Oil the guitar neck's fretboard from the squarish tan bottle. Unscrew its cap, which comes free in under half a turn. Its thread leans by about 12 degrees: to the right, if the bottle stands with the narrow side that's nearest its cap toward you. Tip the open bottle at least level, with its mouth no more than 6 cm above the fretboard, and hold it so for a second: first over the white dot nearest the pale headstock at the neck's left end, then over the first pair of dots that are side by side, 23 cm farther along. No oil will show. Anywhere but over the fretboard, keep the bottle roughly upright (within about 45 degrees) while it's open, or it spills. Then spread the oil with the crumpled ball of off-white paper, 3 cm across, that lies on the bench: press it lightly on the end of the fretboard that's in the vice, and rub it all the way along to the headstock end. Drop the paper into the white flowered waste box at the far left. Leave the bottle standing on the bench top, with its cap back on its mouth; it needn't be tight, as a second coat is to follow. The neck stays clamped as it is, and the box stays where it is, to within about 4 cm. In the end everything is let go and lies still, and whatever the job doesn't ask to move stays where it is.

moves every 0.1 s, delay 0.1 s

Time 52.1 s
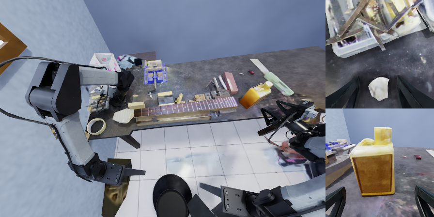C559 R619621326457504590590503543097 L413638349443581510516499599052

R498493499502499497500
R499498499
hold
hold
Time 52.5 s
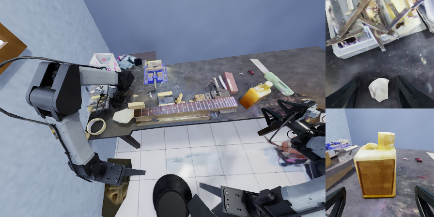C559 R618619325456504590590500544097 L413638349442581510516500599052

hold
hold
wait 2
L501501500500500500494
L501501500500500500494
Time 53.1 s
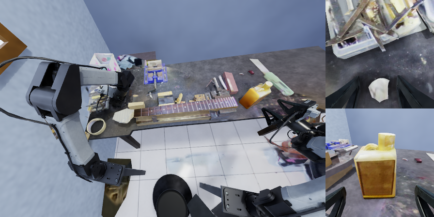C559 R618619325456504590590499544097 L413638349442581510516500599050

L501500500500500500488
L501501500500500499488
L501500500500500499488
L501500500500500499488
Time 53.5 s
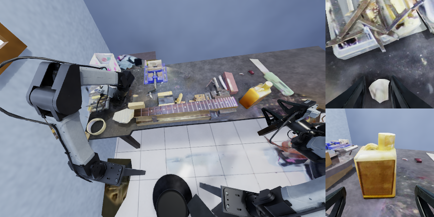C559 R618619325456504590590500544097 L413638349442581509516500599034

L502501500500500499488
L502501500500500499488
L501500500500500499488
L501500500500500499488
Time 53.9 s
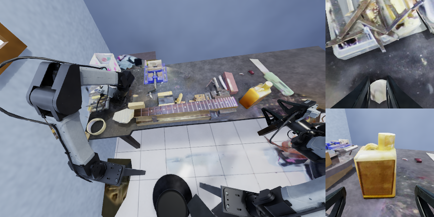C559 R618619325456504590590500544097 L413638348442581509516500599024

L501500500500500499494
L502500500500500499494
L502488501500500499494
L503475501500500499504
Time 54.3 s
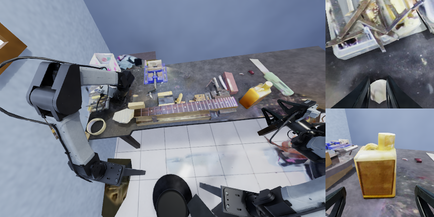C559 R618619325456504590590500544097 L413638348442581509516500599024

L516460510501506498500
L530446523506513496500
L539448532509518496500
L545456532508521496500
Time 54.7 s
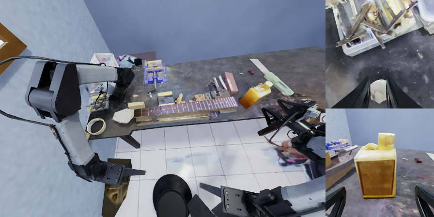C559 R618619325456504590590500544097 L416632349444583508521504598024

L539468525505519497500
L538473522504519497500
L540474522504520497500
L539475521504519498500
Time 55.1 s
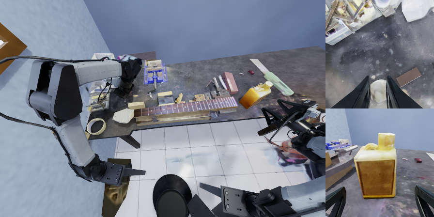C559 R618619325456504590590500544097 L429626355451585520540501592024

L541476521504519498500
L543477521504520498500
L541480519504518498500
L543483516504519499500
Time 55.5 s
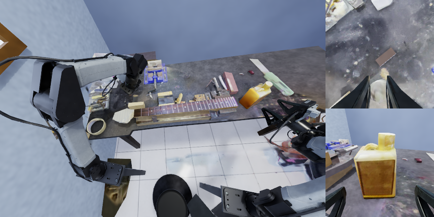C559 R618619325456504590590500544097 L439622360458586529554498584024

L544484515503520499500
L542484514503519499500
L544482513504519499500
L546482512504520499500
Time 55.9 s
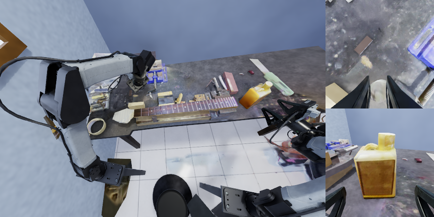C559 R618619325456504590590500544097 L453619364468587538570495571024

L544482511504519500500
L545483509504519500500
L547483508505520500500
L545483507505519499500
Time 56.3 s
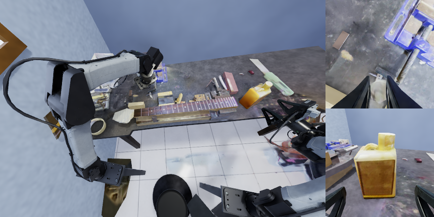C559 R618619325456504590590500544097 L466617366477586545582492556024

L546482505505519499500
L547482504505519500500
L545482504506518500500
L547483501506519500500
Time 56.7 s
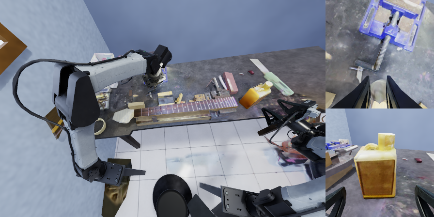C559 R618619325456504590590500544097 L477615366486586550590490542024

L548483500506519500500
L546482499506518499500
L547482497506519499500
L548482495506520499500
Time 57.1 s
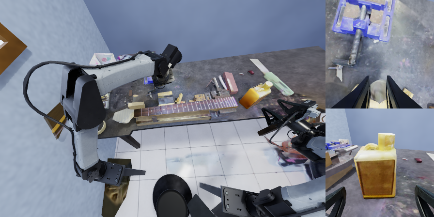C559 R618619325456504590590500544097 L493613365498584555597488522024

L546483495506519500500
L547483493507519500500
L548483491508519499500
L545482491507518499500
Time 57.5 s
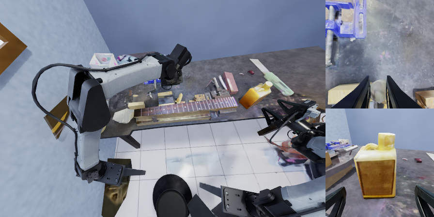C559 R618619325456504590590500544097 L506611363510581558599486503024

L546482488507518500500
L547482488508519499500
L546483487508518499500
L546483484508518499500
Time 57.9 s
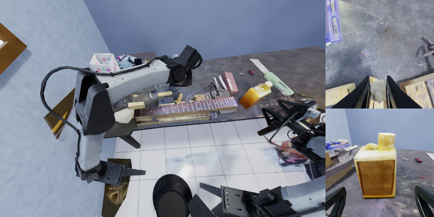C559 R618619325456504590590500544097 L517609360520578559598486486024

L546482483508518499500
L544482483508518499500
L545482481509518499500
L545482479509518498500
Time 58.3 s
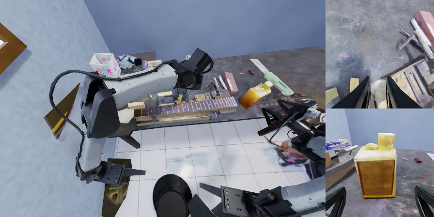C559 R618619325456504590590500544097 L531608354532575558593487466024

L543482479509518498500
L543482477509518498500
L543481475510518498500
L542482475510517498500
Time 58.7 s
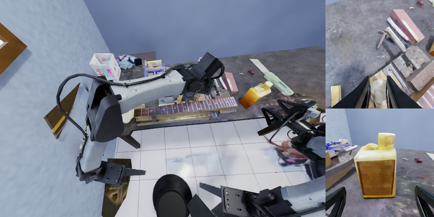C559 R618619325456504590590500544097 L543606347543570557585488449024

L542482472510518498500
L542482471510518498500
L540482472510517498500
L540481470510517497500
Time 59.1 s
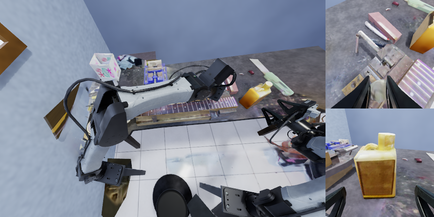C559 R618619325456504590590500544097 L554605339553566553575492434024

L541481469510517497500
L539481470510517497500
L539490478509514497500
L536498486507511497500
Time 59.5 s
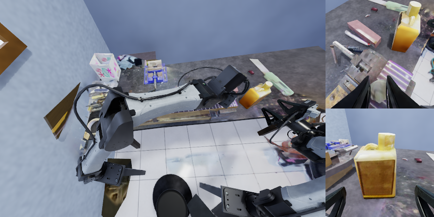C559 R618619325456504590590500544097 L564603332562561550565496424024

L531504492506509498500
L524503494505507498500
L520498495504505497500
L517493496503503497500
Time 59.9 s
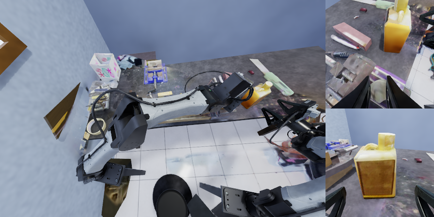C559 R618619325456504590590500544097 L572610330566560546557500418024

L516491496503502496500
L514492496502502497500
L512492495502502497500
L510495494502502498500
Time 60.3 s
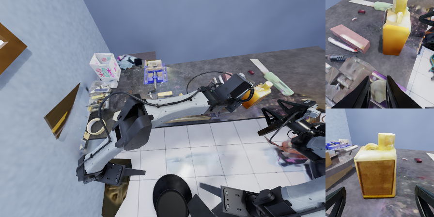C559 R618619325456504590590500544097 L575610331567558546557500418024

L508498494502502498500
L508501493
L506504493
L505506492
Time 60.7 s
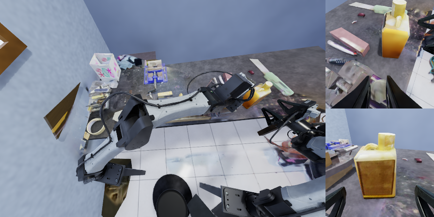C559 R618619325456504590590500544097 L576610331569556547556500417024

L504505492
L504504492
L504504492
L504504492
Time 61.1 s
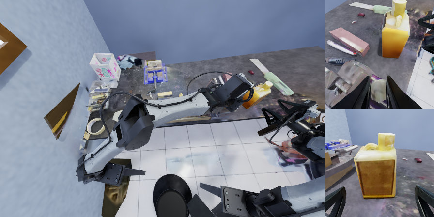C559 R618619325456504590590500544097 L576610331569556547556500417024

L504504492
L504504492
L503504494
L501505497
L500504499
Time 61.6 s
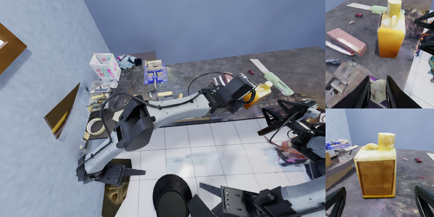C559 R618619325456504590590500544097 L577610329569555546555500416024

L500504500
L500504500
L500503500
L500503500
L500503500
L500503500
L500503500
L500503500
L500503500
L500503500
L500503500
L500503500
L488503499
L476504498
L460505497
L449504497498500505500
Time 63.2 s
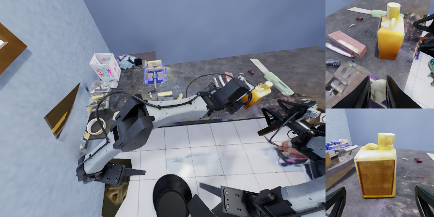C559 R618619325456504590590500544097 L575610328572551547555500416024

L457504500498500505500
L456505502498499504500
L451505506499499503500
L455503509498498504500
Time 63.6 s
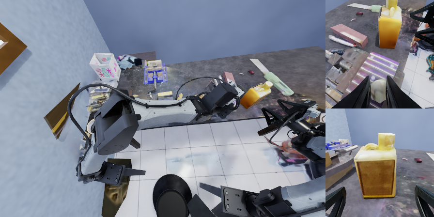C559 R618619325456504590590500544097 L565611324573552545553499415024

L452503511499497504500
L447504511499497504500
L451503512499496504500
L449503513499496504500
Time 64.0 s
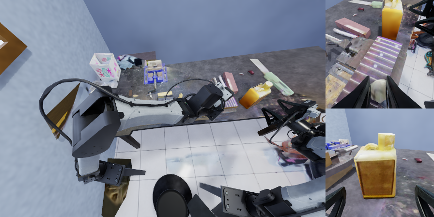C559 R618619325456504590590500544097 L555611322573554542551499414024

L446504512500496503500
L450503513500496504500
L448504513500495504500
L445504512501495504500
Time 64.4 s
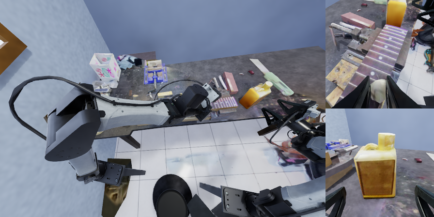C559 R618619325456504590590500544097 L545611321573554541550498414024

L449504512500495504500
L448504512500495504500
L444504510500495504500
L449504510500495504500
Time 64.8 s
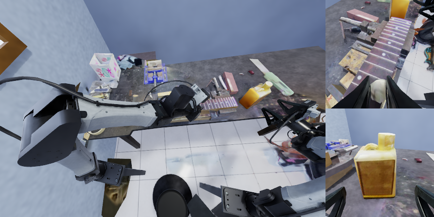C559 R618619325456504590590500544097 L534611321574554541550498413023

L448504510501495504500
L446504508501495503500
L450504509501495504500
L448505508500495504500
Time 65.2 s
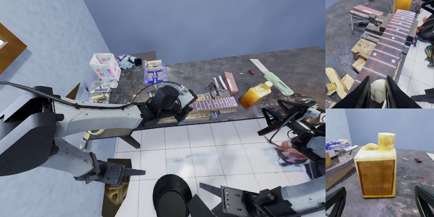C559 R618619325456504590590500544097 L522612321573554542550498414023

L445505507500495503500
L450504507500495503500
L449505506501495504500
L447505504501495504500
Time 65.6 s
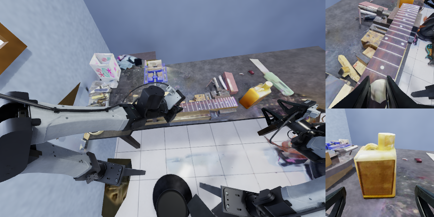C559 R618619325456504590590500544097 L511612321573554541550498414023

L451505505501495503500
L451505504501495503500
L447505503500496503500
L452505503501495503500
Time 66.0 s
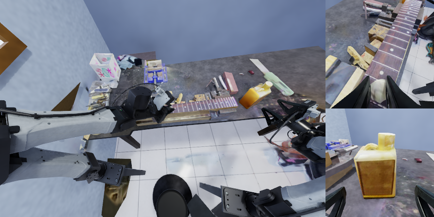C559 R618619325456504590590500544097 L500612321573554542551498414023

L451505502501496503500
L449505500501497503500
L454505500500496504500
L454505498501497503500
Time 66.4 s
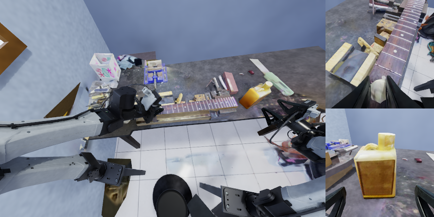C559 R618619325456504590590500544097 L488612321573554543552499414023

L451505497501497503500
L455505497501497503500
L460505497501497503500
L463505497501498503500
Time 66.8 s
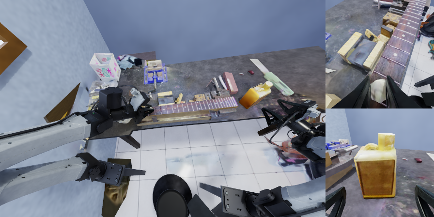C559 R618619325456504590590500544097 L478612320572554543552498415023

L463505497501497503500
L467505497502497503500
L474505498502497503500
L477505498502497503500
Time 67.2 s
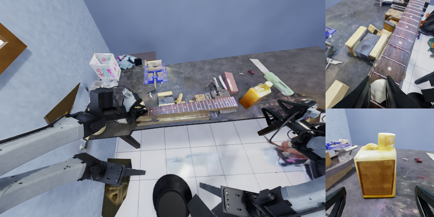C559 R618619325456504590590500544097 L470612320572555542551498414023

L477504498501496503500
L476504498501495503500
L477504499501495502500
L478504499502495502500
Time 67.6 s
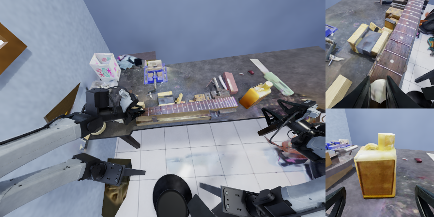C559 R618619325456504590590500544097 L466612319573555542551498414023

L478504499501495503500
L480504499501495503500
L483504500501495503500
L485504500501495503500
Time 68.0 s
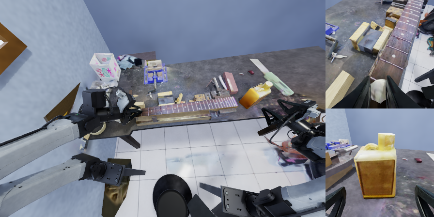C559 R618619325456504590590500544097 L464612319573554541550498414023

L486504500501495503500
L486504500501495503500
L486504500501494503500
L486504500501494503500
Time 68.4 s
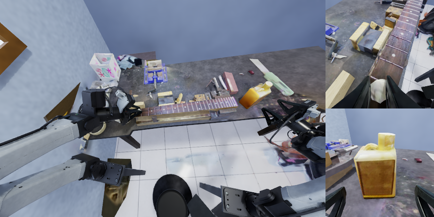C559 R618619325456504590590500544097 L463612319573554541550499413023

L486504501501494503500
L489504501501495503500
L490504501500495503500
L490504501500495503500
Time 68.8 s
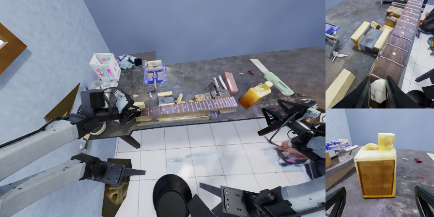C559 R618619325456504590590500544097 L462612319573554542550499414023

L485503501501495503500
L480503501501495503500
L482490501501496503500
L487476501501496503500
L483462518502491503500
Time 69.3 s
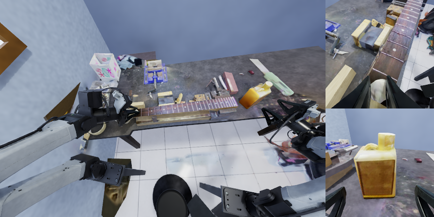C559 R618619325456504590590500544097 L460612318573555541551498414023

L479449539505486503500
L483444553509486501500
L484450553508486500500
L483460548505486500500
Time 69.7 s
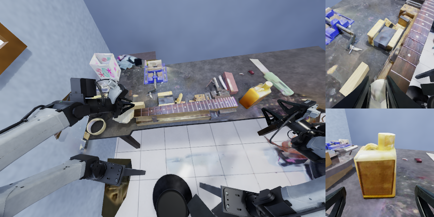C559 R618619325456504590590500544097 L455605324565562544559496419023

L487467535505489500500
L486466536506489499500
L484465539506488499500
L481462546506486499500
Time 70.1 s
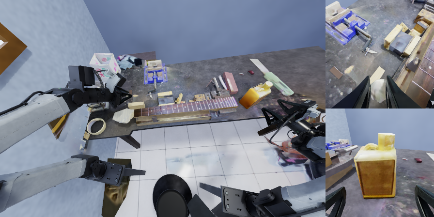C559 R618619325456504590590500544097 L451602335558565550568496426023

L485465535506489499500
L484466535506489499500
L482466538506488499500
L478464546506486499500
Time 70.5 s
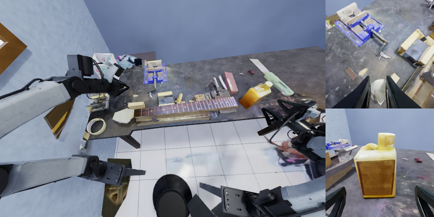C559 R618619325456504590590500544097 L446598347550566556576497435023

L482467535506488499500
L481467534506488499500
L478467537506487499500
L474466544507485499500
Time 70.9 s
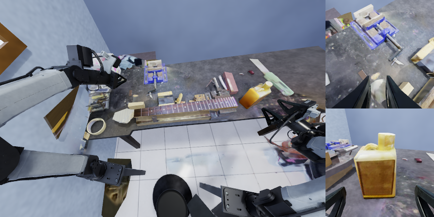C559 R618619325456504590590500544097 L442597356544568559582497443023

L479469534507488499500
L478469533507488499500
L475468537507487499500
L471468542507485499500
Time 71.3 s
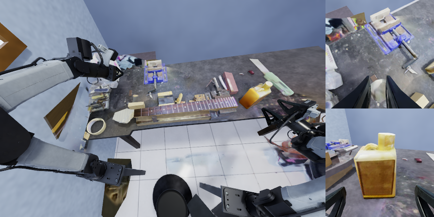C559 R618619325456504590590500544097 L436595368535569564589498454023

L476470532506488499500
L475471531506488499500
L472470534507487499500
L467470540508485499500
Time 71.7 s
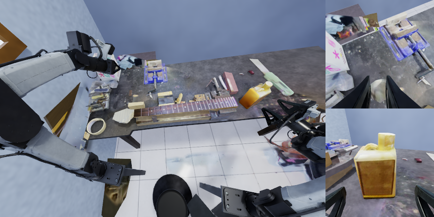C559 R618619325456504590590500544097 L429595378527570567593499464023

L474472530507488499500
L473473529507487499500
L470472532507487499500
L464473537508484499500
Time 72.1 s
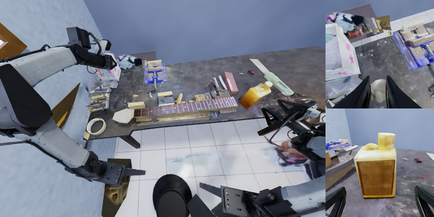C559 R618619325456504590590500544097 L422595388519570569597499475023

L470474528507487499500
L469476526507487500500
L466474529508486500500
L461476534508484500500
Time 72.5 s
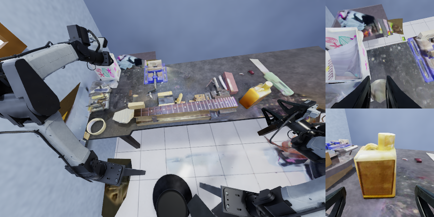C559 R618619325456504590590500544097 L415597395511570570599499485023

L467477525508487500500
L468478522508487500500
L469475522508488500500
L469473524509488500500
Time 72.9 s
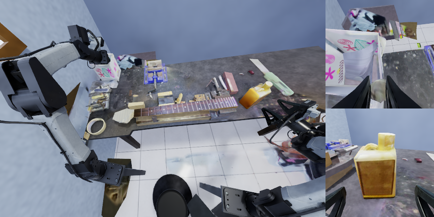C559 R618619325456504590590500544097 L405599403501570571600501498023

L470475520508489500500
L474475517508490500500
L481472512508492500500
L484471511508493499500
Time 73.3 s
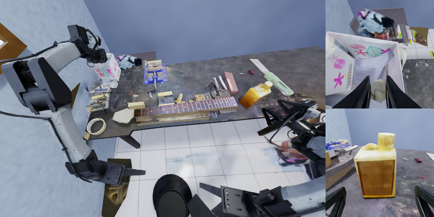C559 R618619325456504590590500544097 L399601408495570571600501506023

L484471511508494499500
L483472511508494500500
L483474510508494500500
L484473510507494500500
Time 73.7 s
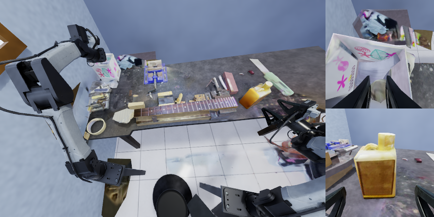C559 R618619325456504590590500544097 L397601410492569572599501510023

L484472511508495500500
L485471510508495500500
L486471508508496500500
L489470507508496500500
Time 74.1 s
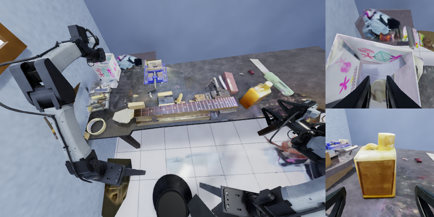C559 R618619325456504590590500544097 L394602412489570571599501513023

L491470506508497500500
L491470506508497500500
L491470506508497500500
L493474504507498500500
